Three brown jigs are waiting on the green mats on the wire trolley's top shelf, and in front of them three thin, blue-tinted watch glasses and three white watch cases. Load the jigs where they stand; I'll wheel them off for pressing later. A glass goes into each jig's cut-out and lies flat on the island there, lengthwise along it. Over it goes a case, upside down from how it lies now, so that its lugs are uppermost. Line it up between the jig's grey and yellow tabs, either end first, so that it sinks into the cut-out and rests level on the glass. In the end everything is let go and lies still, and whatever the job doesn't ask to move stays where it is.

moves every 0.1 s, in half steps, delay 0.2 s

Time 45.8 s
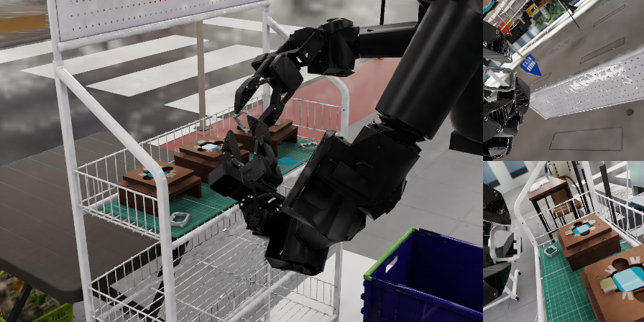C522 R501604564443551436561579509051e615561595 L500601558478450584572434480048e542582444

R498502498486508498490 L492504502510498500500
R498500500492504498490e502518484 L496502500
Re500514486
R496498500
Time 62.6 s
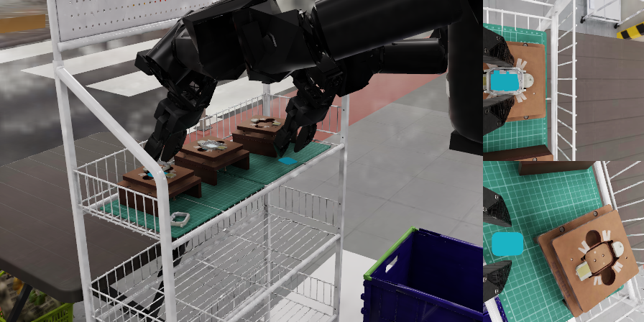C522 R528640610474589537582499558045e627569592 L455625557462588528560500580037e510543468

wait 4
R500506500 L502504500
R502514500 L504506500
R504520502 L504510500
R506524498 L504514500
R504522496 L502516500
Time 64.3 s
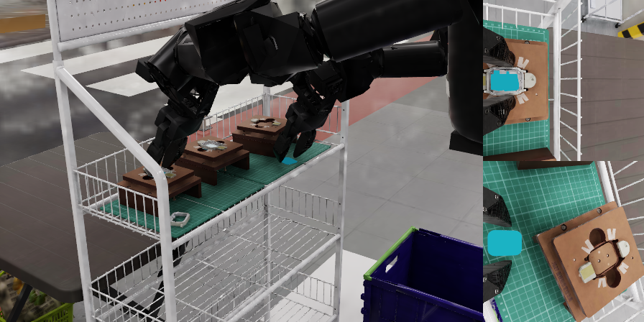C522 R528644611474589537582500558041e627570591 L456629557462588528560500580037e511544469

R504506498500500498495
R504504498500500498495
R504504498500500498495
R504504498500500500505
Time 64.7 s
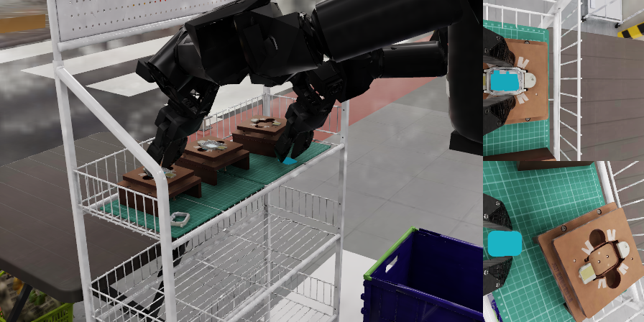C522 R528644610474589538582500558033e627570591 L456629557462588528560500580037e511544469

R502504500
R502504498
R502504498
R502504500
R502504500
R502504498
R502504498
R504504500
R504504500
R502504498
R502504498
R504504500
R504494500 L500502500500500500514
R502486498 L500502500500500500511
R502462498 L500500500500500500508
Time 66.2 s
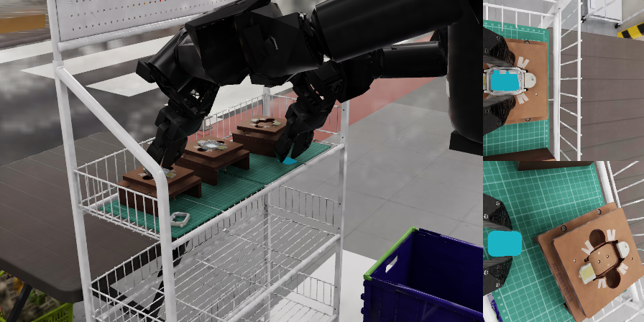C522 R528644610474589538582500558033e628569592 L456630557462588528560500580038e511544469

R502438498500496502500 L496494502
R496414512500490502500 L496480502
R492400522500484504500 L496466502
R475404550502480506500 L506462486502492502500
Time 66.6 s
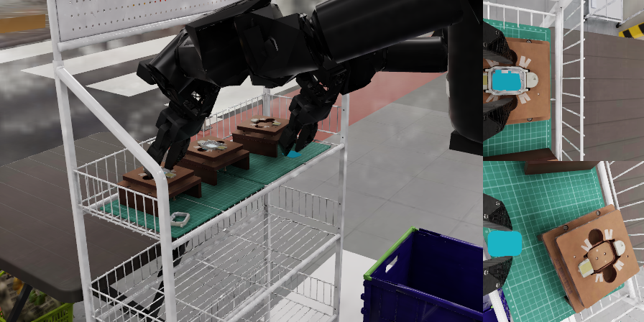C522 R531637609475590536580498560033e629568594 L456630557462588528560500580046e511544468

R467422568502476504500 L516466468502482502500
R459452585502476504500 L537490441502476502500
R455476593502478504500 L553506423502474502500
R457500585502480500500 L559532413502474500514
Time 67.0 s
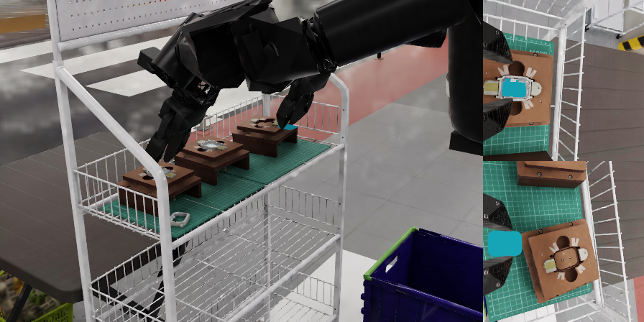C522 R526623617468590530568500573033e627558601 L458623551458588524551501586046e510546460

R455508577502480500500 L557544417502474500514
R461510557502482502500 L539556439502476500510e533550452
R471506544502486502500 L521564464502478500500e534548482
R478502522500490500500 L506550484502484500500
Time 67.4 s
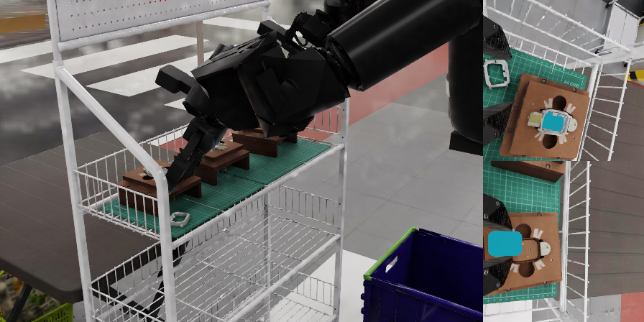C522 R518625633463589525555500584033e618549605 L467630534453587516533501594057e513554444

R484496514502494500500 L498534494500490500500
R486492506 L494512500
R492492502 L498504500
R492492500
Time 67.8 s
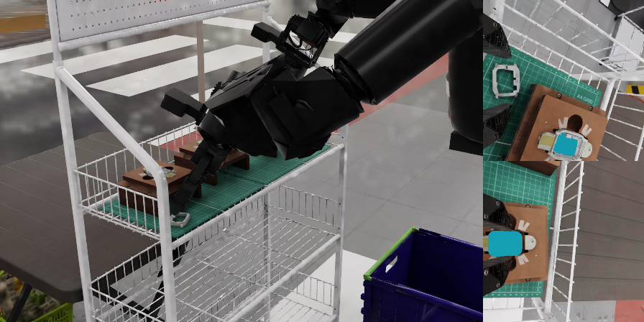C522 R515627637462590522549499587033e613545604 L468638531451586512524500597059e517561443

R492492502
R492492502
R492490502
R494494500
R496496500
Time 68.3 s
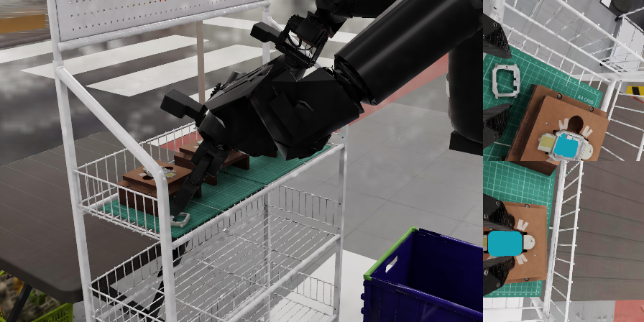C522 R515626638461589523549499587033e612545604 L468639531451586512523500597059e517561443

R496496500
hold
hold
hold
hold
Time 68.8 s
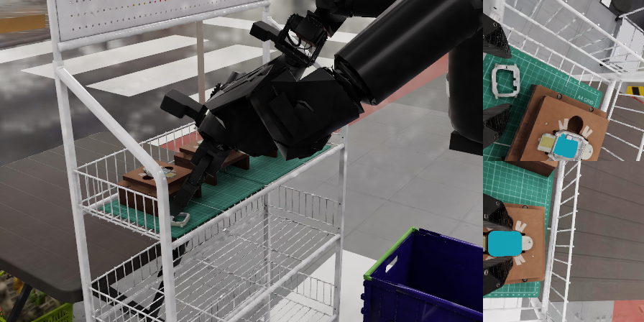C522 R514626638461589523549499587033e612545604 L468639531451586512523500597059e518561443

R502502498 L500508500
R502506498 L500516500
R502512498 L502524498
R506516498 L504526498
R506516498 L504522498
R506516498 L502518498
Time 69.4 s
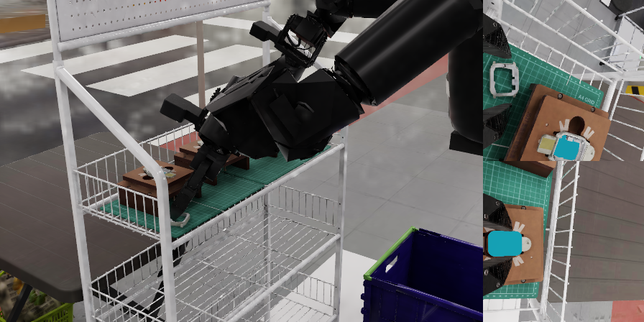C522 R514626637460589523549500587033e612545604 L468641531451586512523499597059e518562444

R504514498 L502514496
R504514498 L502510496
R504512498 L504508498
R504510498 L504504498
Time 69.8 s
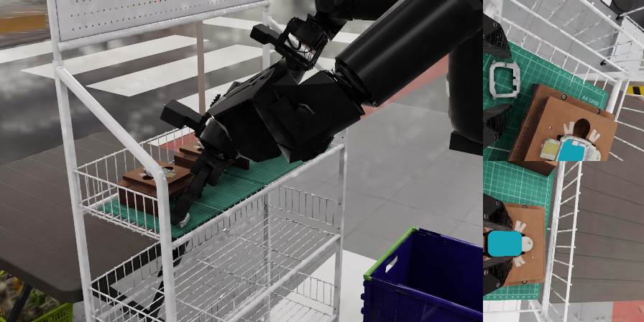C522 R514628637460589523549500587033e612546604 L468644531451586512523500597059e519562444

R504508498 L504504498498500498477
R504508498 L502504498498500498477
R506508498 L502502498500500500482
R506508498 L502500498500500500486
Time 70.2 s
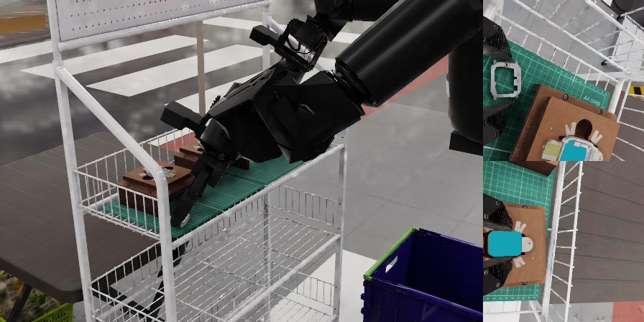C522 R514628637460589523549500587033e612546604 L468645531451586512523500597053e519562445

R504504500 L502502498500500500486
L500502498500500500486
hold
hold
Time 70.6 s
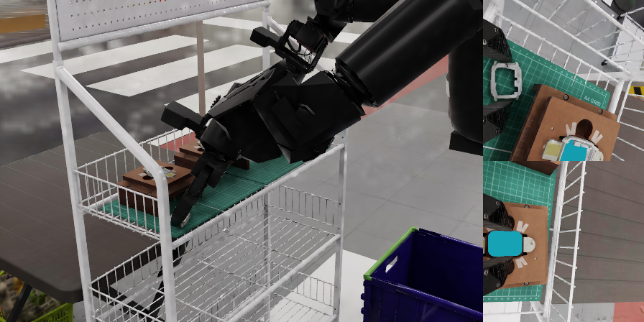C522 R514629637461589523549499587033e612546604 L468645531451586512523500597050e519562444

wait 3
R500500500500502500514 L500492500
R500500500500502500511 L502482500
R498500498500500500508 L514472506508500488490
L524466514516500478490
R498484498 L528452530524498470490
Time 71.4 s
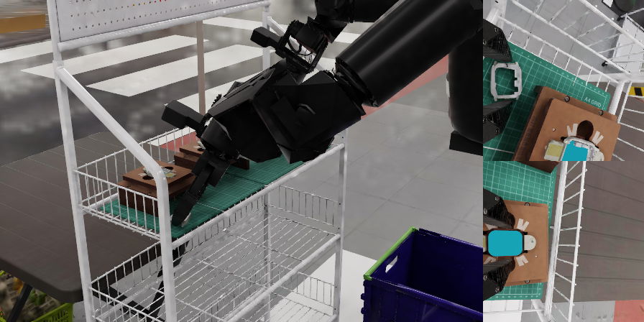C522 R515630637461589523550499587043e613546604 L471643531455588513523497597050e518561443

R500470500 L543446545527500464490
R496462492492498518500 L543438557528500466490
R498464484485494536500 L545440561526498468490
R513474460477492552500 L547442565524498470490
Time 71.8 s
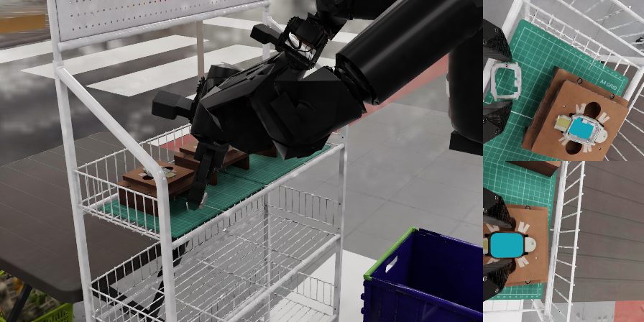C522 R513624636456587520548504587043e619547605 L480634538479593529519475595050e517559440

R515472432471490562500 L547444565522498472490
R525476410471488562506 L547444569522500472490e506514528
R527476400471488562506 L547446569522500472490e508516532
R526480390469488560500 L547452567522498470490
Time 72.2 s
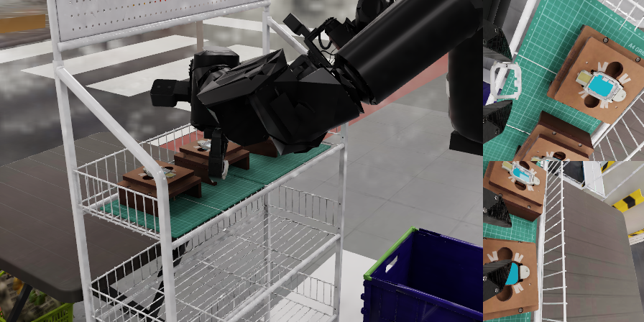C522 R513616626424565504535536586044e640552607 L490624550497591542511458590050e516559443

R526484388469490560500e565564441 L547452567522498470490
R522486390469490560500e537580425 L547452567524498470490
R518486394467490562500 L547452567524498468490
R515490414469492562500 L547458563525498464490
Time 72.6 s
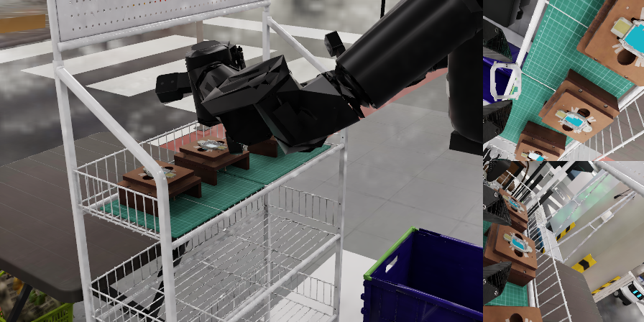C522 R516608604403520485501564577049e656562598 L501614564517581556499443582050e518562449

R509494426469492560500 L545460561527498462490
R501502452473494550500 L531476544524498466490e525524538
R496504474479496540500 L520484530522498468490e527524538
R490502494488498526500 L508494514514498476490
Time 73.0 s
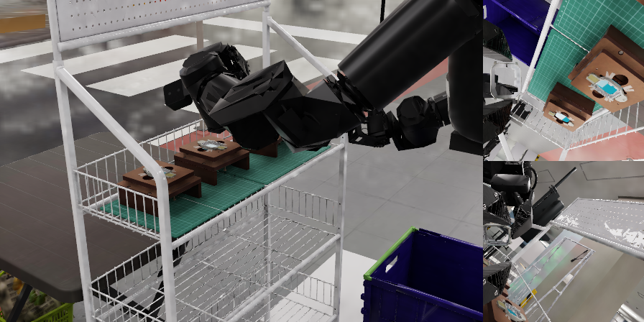C522 R519603584409464478458570558049e649579580 L512605578538560571481430569050e521565457

R490504504492500514500 L498498506508498486490
R494502510496502506500 L498494506506498494490
R496500506 L496494504
R498498504 L498496502
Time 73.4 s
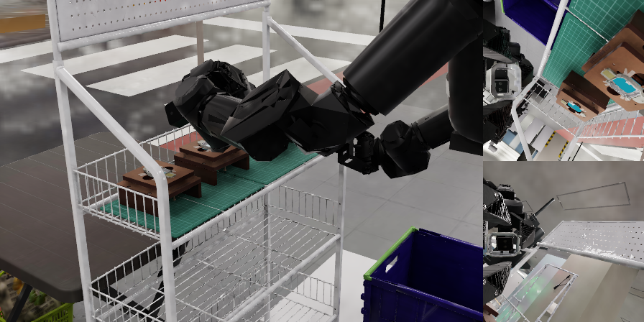C522 R518603583415451479448568552049e638583572 L514605580544550575471429564050e524568460

L500496502
L498496502
L498496502
L498496502
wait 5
R492498494
R486498488
R480496480
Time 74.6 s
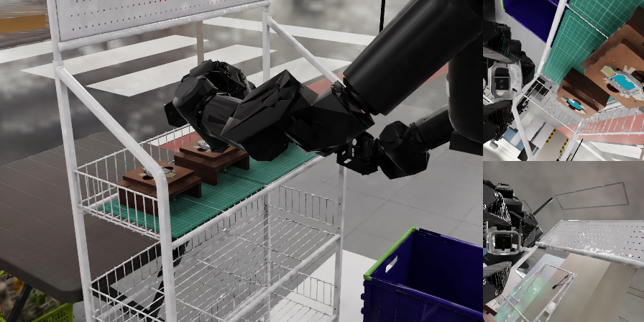C522 R518603583415451480448568553049e637583572 L514604580543549576471428563050e524568461

R478498476
R480496478
R482498482
R488500488
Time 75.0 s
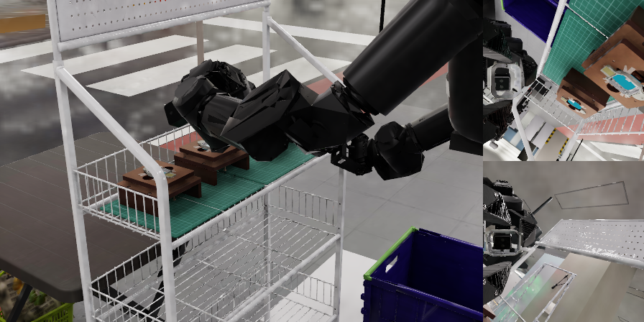C522 R513602580415451481449568553049e634584571 L514604580543549576471428563050e524568461

R494500490
R498502494500498500477
R500502494500498500477
R500502494500498500483
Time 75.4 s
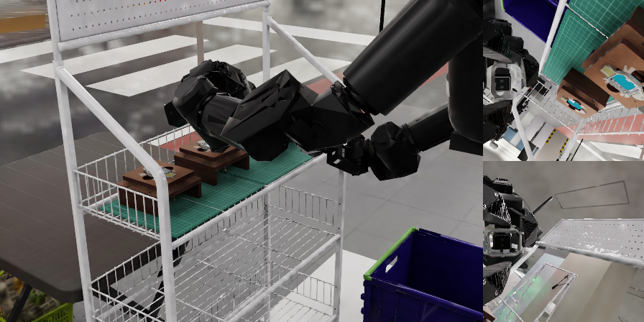C522 R512601579415451481448568553046e633584570 L514604580543549576471428563050e524568461

R500504494500500498490
R500504494500500498490
R500502496500498500490
R500502496
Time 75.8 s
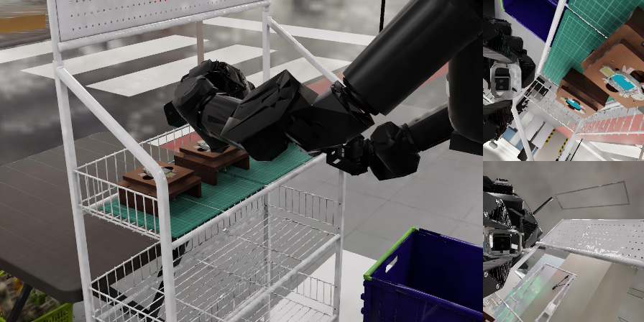C522 R511601579415451481449568553037e633584570 L513604580543549576471428563050e524568461

R500502496
R500502496
hold
hold
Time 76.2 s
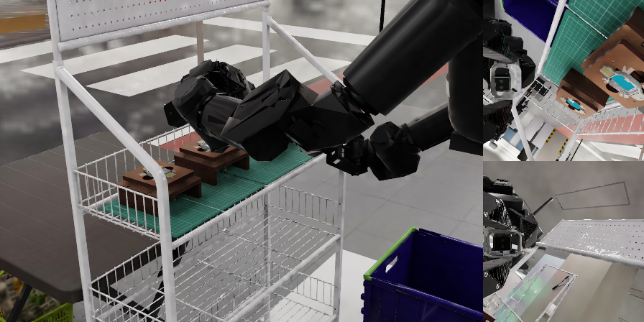C522 R512601579415451480448567553037e633584570 L513604580543549576471428563050e524568461

hold
L502500500500502500514
L502500500500502500511
L500498502500500500509
R500498504
R500498506
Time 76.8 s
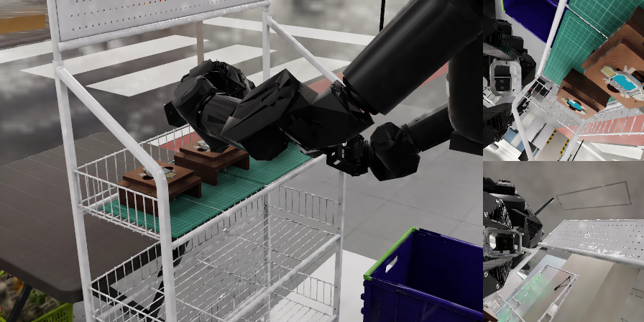C522 R512602578415451479448568552037e633584570 L514604580544549575471428563059e524568461

R500498506
R500498504
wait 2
R508502510 L496500496
R516504516502502498490 L492500494
R516510526510504480490 L480498486
R514512532515506464490 L468494478
